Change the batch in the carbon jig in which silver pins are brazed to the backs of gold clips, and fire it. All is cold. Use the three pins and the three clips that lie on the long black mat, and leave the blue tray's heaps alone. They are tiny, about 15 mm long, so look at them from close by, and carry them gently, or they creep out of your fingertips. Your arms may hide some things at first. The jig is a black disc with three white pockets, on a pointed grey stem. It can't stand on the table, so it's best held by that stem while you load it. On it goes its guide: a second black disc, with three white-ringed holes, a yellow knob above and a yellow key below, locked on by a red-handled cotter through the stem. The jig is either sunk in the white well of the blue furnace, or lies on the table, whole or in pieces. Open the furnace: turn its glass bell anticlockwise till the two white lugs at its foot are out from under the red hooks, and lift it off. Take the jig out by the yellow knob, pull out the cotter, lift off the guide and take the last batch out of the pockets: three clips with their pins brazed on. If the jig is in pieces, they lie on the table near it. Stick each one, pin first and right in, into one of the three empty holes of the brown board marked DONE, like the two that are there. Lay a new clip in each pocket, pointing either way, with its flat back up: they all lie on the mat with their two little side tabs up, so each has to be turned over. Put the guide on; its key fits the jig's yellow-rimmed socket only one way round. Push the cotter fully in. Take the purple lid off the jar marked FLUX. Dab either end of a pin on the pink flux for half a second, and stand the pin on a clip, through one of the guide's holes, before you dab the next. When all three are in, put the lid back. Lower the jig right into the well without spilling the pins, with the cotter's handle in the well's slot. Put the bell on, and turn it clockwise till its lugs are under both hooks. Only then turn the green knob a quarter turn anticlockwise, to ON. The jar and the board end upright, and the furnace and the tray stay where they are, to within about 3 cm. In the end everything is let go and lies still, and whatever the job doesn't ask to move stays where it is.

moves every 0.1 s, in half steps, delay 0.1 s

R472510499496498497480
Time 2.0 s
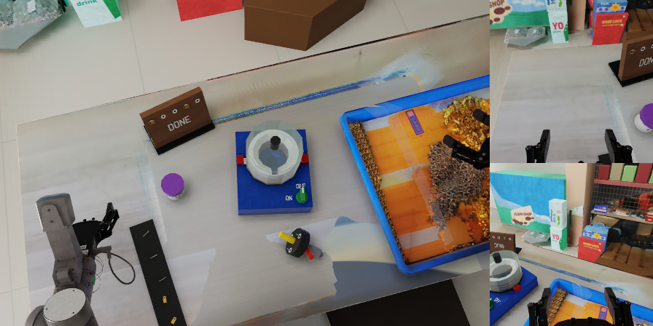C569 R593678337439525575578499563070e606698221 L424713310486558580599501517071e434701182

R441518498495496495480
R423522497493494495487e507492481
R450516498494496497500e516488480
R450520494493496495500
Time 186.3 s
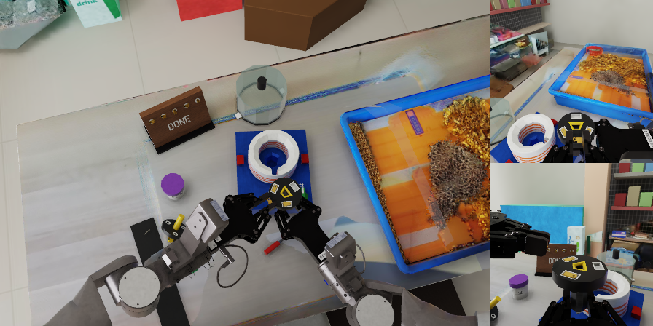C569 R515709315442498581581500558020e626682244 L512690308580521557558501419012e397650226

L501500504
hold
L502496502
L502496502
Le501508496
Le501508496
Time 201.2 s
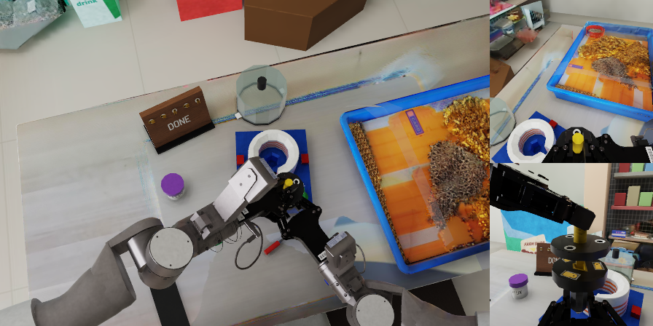C569 R515709315442498581581500558020e626682244 L521685314575541552557502418013e403653236

L500516500
L500516500
L500518500
L500514500
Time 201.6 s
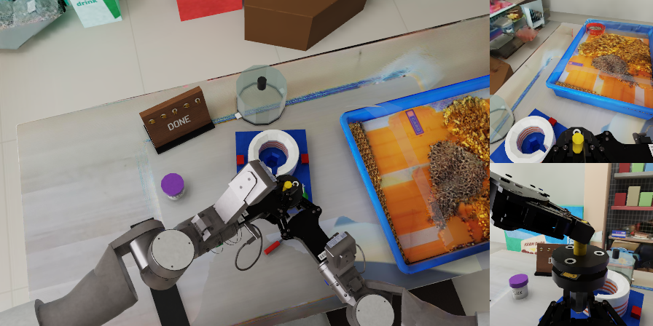C569 R515709315442498581581500558020e626682244 L521688314575541552557502418013e403655235

L500506500500500500519
L500502500502500498519
L500502500500500500515
L498504500
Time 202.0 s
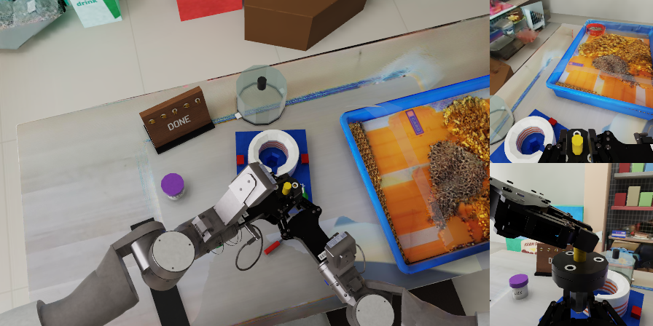C569 R515709315442498581581500558020e626682244 L521689314575541553557502418028e403655235

hold
hold
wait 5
L484490487
L468482476
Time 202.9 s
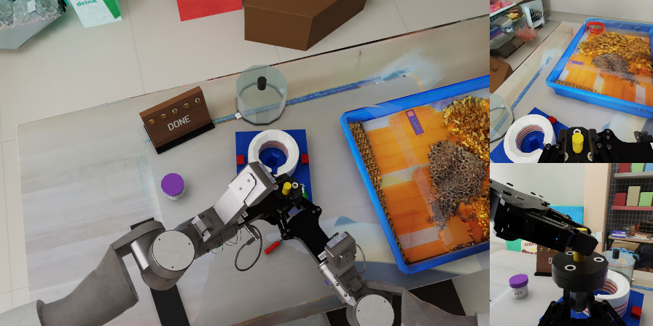C569 R515709315442498581581500558020e626682244 L520689314575541552557502418029e403655234

L452500474497498504500
L443524476495498507500
L437538475492498509500
L460524483495498507500
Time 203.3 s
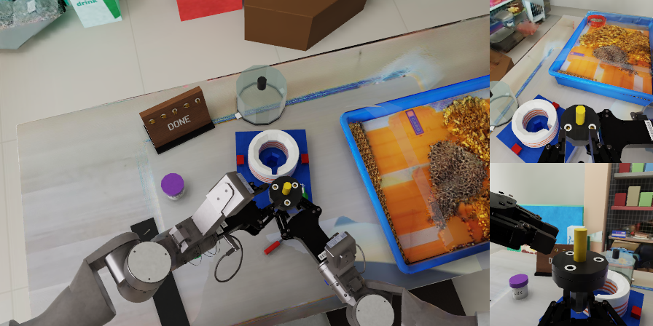C569 R515709315442498581581500558020e626682244 L512690310573544552557502418029e398652227

L481536483497498506500
L492554474497498506500
L487576467493498507500
L494546477493500503500e501522484
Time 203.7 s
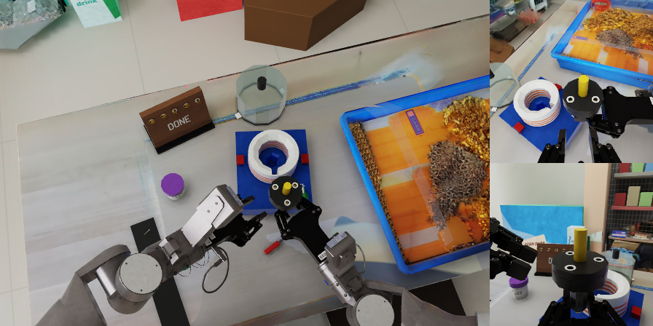C569 R515709315442498581581500558020e626682244 L506698306570549552559502419029e396652222

L505546481496498501500e505528493
L514556480498498502500
L518574468493500503500
L512548480
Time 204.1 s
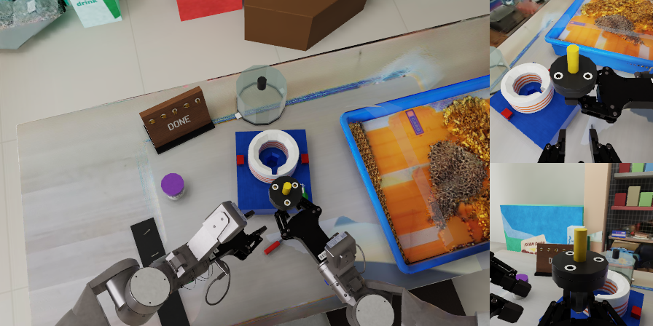C569 R515709315442498581581500558020e626682244 L506710301568552551559501419029e397657221

L513548482498500502500
L517558483499498504500
L519572473495498503500
L516548478
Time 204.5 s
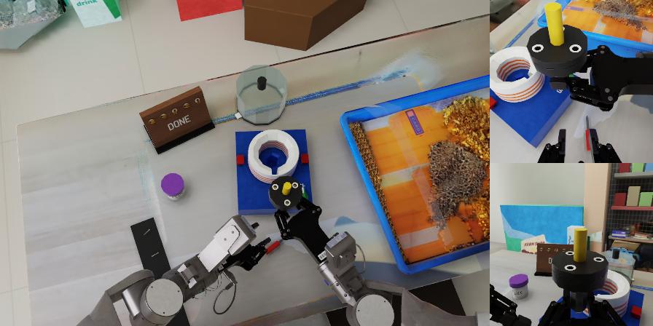C569 R515709315442498581581500558020e626682244 L509720298566554551560502420029e399662222

L509540485496500501500
L508538491
L505538493498500502500e511526496
L503532492e509524495
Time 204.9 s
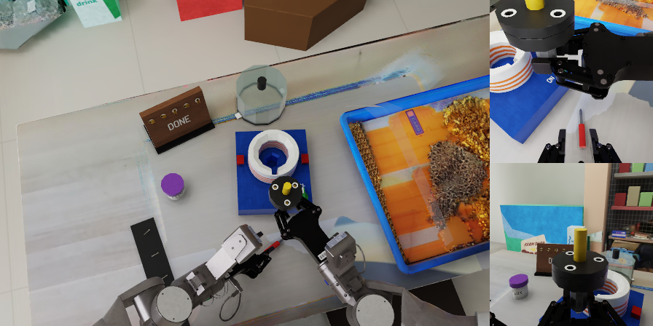C569 R515709315442498581581500558020e626682244 L511728296566556550560501420029e401666223

L505524495498498502500
L505518495
L505518495
L503518494
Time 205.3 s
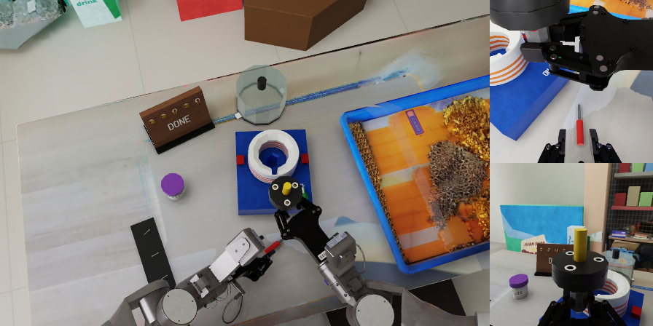C569 R515709315442498581581500558020e626682244 L511733295565557550561501421029e402669223

L503518494498500502500
L503516494
L503510496
L501506496
